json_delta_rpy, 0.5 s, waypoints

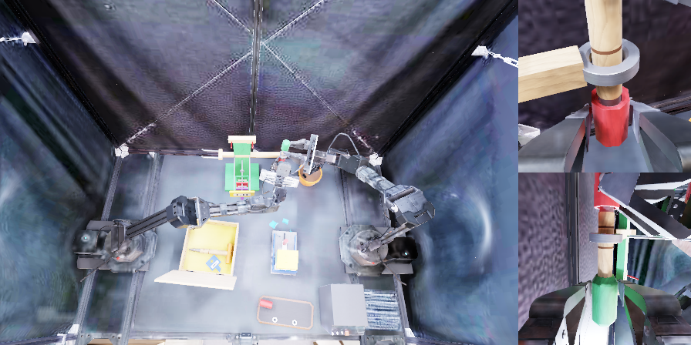R 329 -131 256, 24 97 -9, -97 24 -3, 28. L 327 -124 160, 95 -17 -25, -18 -98 -3, 23. Camera -228 18 1229, 42 -4 -91, 1 -100 5

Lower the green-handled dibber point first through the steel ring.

{"right": {"position": {"x": 0.3, "y": -0.9, "z": 1.2}, "rotation": {"roll": -0.4, "pitch": -0.1, "yaw": 0.1}, "grip": 0.00}, "left": {"position": {"x": 1.0, "y": -0.8, "z": 5.3}, "rotation": {"roll": -0.6, "pitch": -0.3, "yaw": -0.4}, "grip": 0.00}}
